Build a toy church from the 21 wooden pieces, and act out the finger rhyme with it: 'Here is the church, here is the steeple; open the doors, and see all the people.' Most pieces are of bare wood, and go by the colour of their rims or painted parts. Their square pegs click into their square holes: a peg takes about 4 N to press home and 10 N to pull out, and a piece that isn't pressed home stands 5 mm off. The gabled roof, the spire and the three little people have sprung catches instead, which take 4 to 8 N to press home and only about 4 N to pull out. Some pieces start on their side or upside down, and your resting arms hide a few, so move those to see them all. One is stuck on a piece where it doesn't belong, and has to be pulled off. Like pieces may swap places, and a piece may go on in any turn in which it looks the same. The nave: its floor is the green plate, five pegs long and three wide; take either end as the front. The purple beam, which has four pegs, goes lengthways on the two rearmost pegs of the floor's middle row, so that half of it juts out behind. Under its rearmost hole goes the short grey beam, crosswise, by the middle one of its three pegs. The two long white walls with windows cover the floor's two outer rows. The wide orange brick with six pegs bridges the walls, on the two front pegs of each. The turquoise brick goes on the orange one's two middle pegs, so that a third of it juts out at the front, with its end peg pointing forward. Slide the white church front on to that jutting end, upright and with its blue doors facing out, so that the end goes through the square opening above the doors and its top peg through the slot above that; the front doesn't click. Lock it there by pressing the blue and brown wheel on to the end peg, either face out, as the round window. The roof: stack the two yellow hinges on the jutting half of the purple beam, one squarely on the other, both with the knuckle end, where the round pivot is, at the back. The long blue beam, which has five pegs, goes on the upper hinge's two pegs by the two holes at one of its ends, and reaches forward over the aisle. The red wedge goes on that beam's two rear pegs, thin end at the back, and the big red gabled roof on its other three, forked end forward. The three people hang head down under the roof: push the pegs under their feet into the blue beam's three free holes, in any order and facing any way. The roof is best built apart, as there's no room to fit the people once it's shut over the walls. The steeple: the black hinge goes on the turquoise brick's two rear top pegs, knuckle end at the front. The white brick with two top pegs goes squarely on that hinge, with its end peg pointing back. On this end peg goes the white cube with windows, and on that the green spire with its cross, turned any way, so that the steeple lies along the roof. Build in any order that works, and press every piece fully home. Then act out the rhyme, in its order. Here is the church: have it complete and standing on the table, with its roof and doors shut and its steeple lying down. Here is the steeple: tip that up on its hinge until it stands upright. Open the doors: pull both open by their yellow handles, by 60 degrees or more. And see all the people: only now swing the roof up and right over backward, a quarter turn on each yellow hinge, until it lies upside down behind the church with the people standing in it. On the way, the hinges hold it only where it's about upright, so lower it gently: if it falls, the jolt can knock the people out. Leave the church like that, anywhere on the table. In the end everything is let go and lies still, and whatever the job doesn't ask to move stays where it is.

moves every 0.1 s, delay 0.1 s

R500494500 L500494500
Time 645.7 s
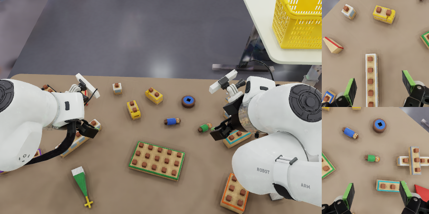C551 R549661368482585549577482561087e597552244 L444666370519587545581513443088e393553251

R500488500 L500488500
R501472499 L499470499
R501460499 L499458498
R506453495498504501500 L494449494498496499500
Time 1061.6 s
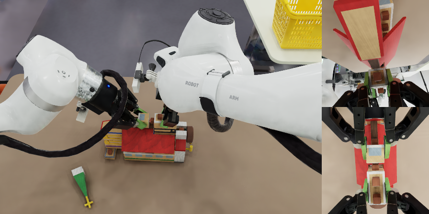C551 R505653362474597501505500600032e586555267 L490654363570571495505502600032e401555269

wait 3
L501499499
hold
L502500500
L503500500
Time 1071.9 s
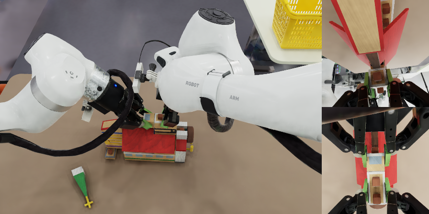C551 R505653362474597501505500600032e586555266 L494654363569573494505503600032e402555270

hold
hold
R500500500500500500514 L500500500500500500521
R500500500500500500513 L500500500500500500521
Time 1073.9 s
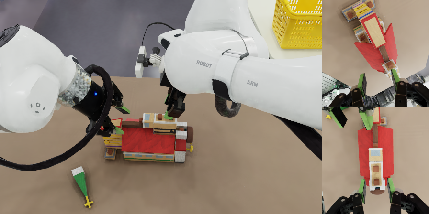C551 R507640362474597500504501600045e588554262 L477644355547588513523474594051e389553248

R501497501 L486500487512506514500
R501497500 L486500487512506514500
R501498500 L486500488511505514500
R501498500 L485500488511505514500
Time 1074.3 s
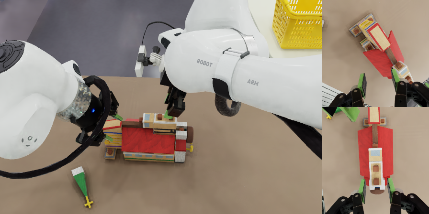C551 R507640362474597500504501600045e588554262 L471643349529592526539463584051e387555236

R501498500 L486500487511506515500
R501498500 L487499487510506515500
R501498500 L486500487509505515500
L486499487509505515500
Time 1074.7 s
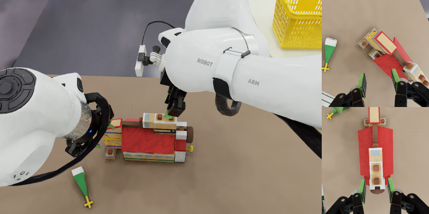C551 R507639362474597500504501600045e588554262 L465643344513591539555461574051e387558225

L486499487509506516500
L486499487509506516500
L487501487508505515500
L487504487508505515500
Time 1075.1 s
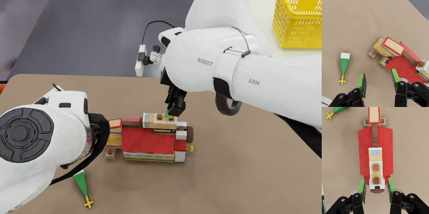C551 R507639362474597501504501600045e588554262 L459643338497587550570466563051e388562215

L489510489507504513500
L491516491506503511500
L492523493504503510500
L494525494504503509500
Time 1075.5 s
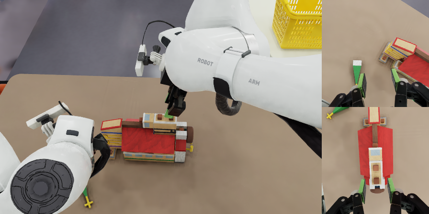C551 R507639362474597501504501600045e588554262 L454648334484580558579475556051e389566208

L494526494504503509500
L495526494504503509500
L495526494504503509500
L496527494504503509500
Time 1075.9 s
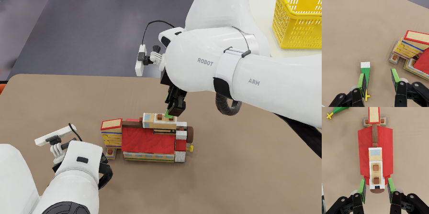C551 R507639362474597501504501600045e588554262 L450659331476574563584483552051e393567206

L495527493503503509500
L495527493503502509500
L499516496502501505500
L500515498502501504500e511496507
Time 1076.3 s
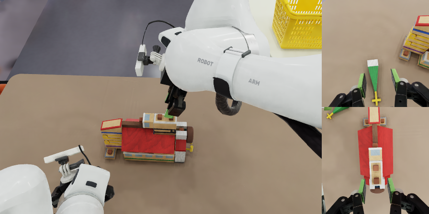C551 R507639362474597501504501600045e588554262 L447669328469567567587492548051e400568206

L499515497501502505500e510496509
L497518496501502505500
L500510498
L500507501501501501500
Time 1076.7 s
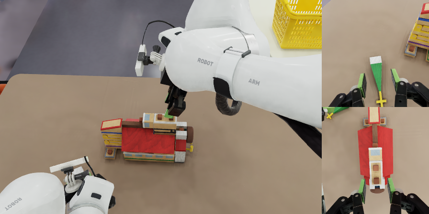C551 R507639362474597501504501600045e588554262 L446675327465563569588497547051e404567208

L499508501501501502500
L499510501
L500509501500500501500
L500507501e507496510
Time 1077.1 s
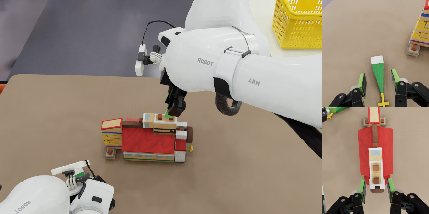C551 R507639362474597501504501600045e588554262 L444677328464562570589499546051e407567209

L501507502500501501500e507495510
L501507503
L501504503
L502502501
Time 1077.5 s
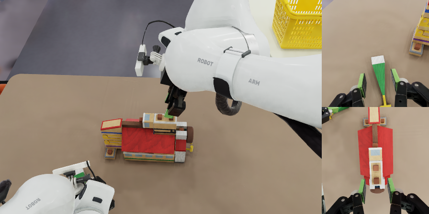C551 R507639362474597501504501600045e588554262 L443680329463561570589500546051e409566211

L503500499
L503501499
L503501499
L502501500
L502500500
hold
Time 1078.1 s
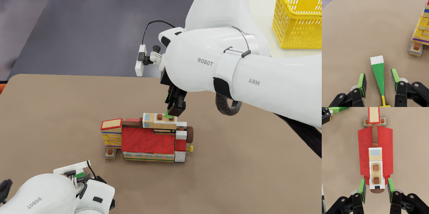C551 R507639362474597501504501600045e588554262 L444680329464561571589500545051e410566211

hold
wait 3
L497506505
L495512510
L493515514
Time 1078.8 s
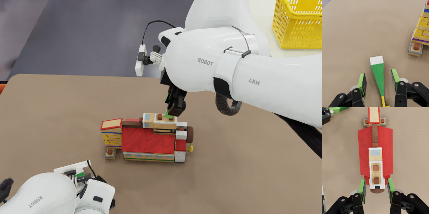C551 R507639362474597501504501600045e588554262 L443681330464561571589500545051e412566212

L494513513
L496508510
L497507507
L498504506e508499508
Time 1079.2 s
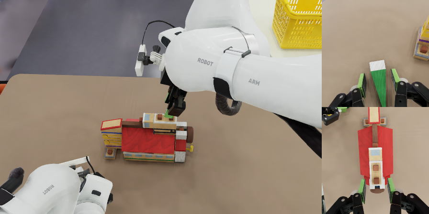C551 R507639362474597501504501600045e588554262 L441686334464561570589500545051e420567215

L498504506e507499509
L498505505
L497505505
L498504505
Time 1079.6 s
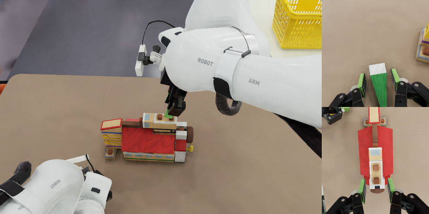C551 R507639362474597501504501600045e588554262 L440687336464561570589500545051e423567218

L498503505
L499502503
hold
hold
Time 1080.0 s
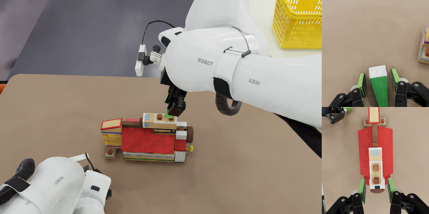C551 R507639362474597501504501600045e588554262 L439689338464562570589500545051e426567220

hold
hold
hold
hold
hold
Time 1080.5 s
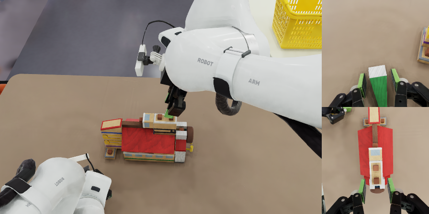C551 R507639362474597501504501600045e588554262 L439689338464561571589500545051e426568219

hold
R502499500500500501506 L500499500500500500460
R503499500500500503506 L500499500500500500460
R506498499500500507506 L500500500500500500460
R508498499501500511500 L499500500500500500463
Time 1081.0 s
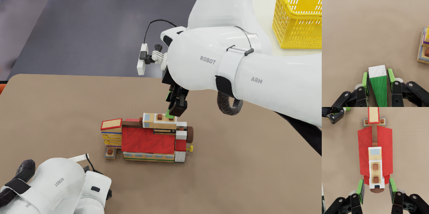C551 R508639362472596501505501600051e589554261 L439689338464561571589500545035e426568219

R510499499501500512500 L500500501500500500469
R508500498501500511500 L500500501500500500469e497495506
R505501498500500509500 L500495500500500500469e491493505
R504502499500500508500 L500491500
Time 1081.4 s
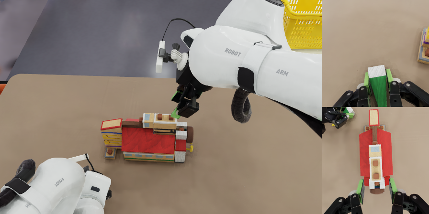C551 R512638362458591502505500600051e592553256 L439688338464561571589500545031e425567219

R502503499500500506500 L501477500498502500490
R501503500501500504500 L500468499496504501490
R499503499 L499462498493506501490
R499502499500500502500 L499463497492508502490
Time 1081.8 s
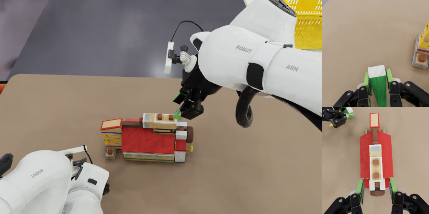C551 R513639362452588502505500600051e592552255 L440681339466563570590501543031e416564218

R499502499 L499470498493508501490
L498471499492508501490
R500501501 L499469499491510502490
R499501501 L499469499492509501490
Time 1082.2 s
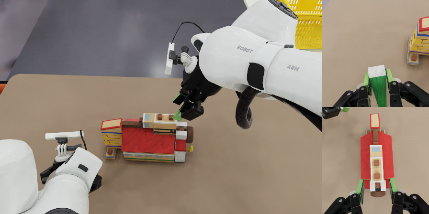C551 R512639361451587502505501600051e593552255 L440668338473569567595508531031e398563213

R499502500 L499468498492510501490
L499468498492511501490
L499469499492510500490
L502471500492512501490
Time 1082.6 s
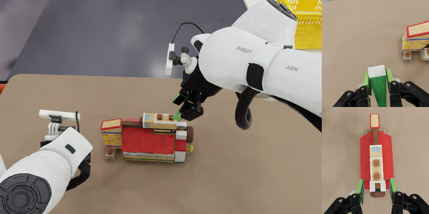C551 R512640362451587502505500600051e592552255 L440655338481576562598512515031e382565211

R499501500 L505472503491515501490
L511477509490516500490
L514487511491516500490
L519499514492517500490
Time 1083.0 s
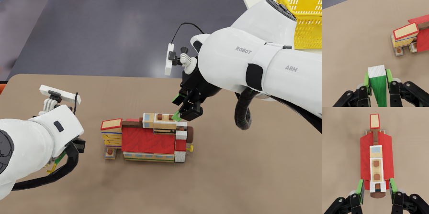C551 R512640362451587502505500600051e592552255 L442643340493583555599513493031e371566214

L521500518492518499490e495485538
L521500518493518498490e494487538
L521500517493518498490
L521500517494518497490
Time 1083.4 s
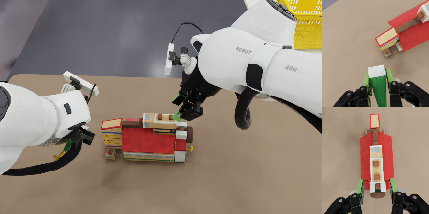C551 R512640362451587502505500600051e592552255 L451643346508589545593510464031e369560230

L521500517495518497490
R500501500 L521500518496518496490
L521501517496518496490
L521500518497518496490
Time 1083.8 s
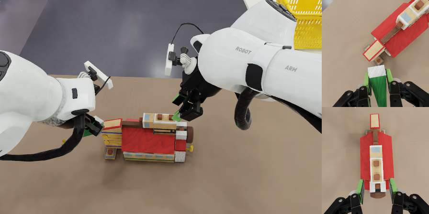C551 R512640362451587502505500600051e592552255 L460643353522591535580504440031e369557243

L521500517498519496490
L522500517499519495490
L521500518499518494490
L519501517500518494490
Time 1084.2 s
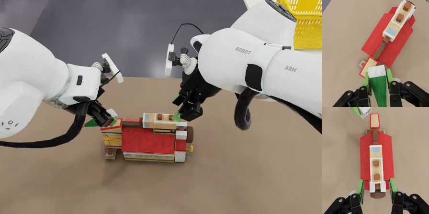C551 R512640362451587502505500600051e592552255 L469642359536590525561498421031e371556255

L518502515500518494490
L512506510501518493490
L508508506502517492490
L503511502502517492490
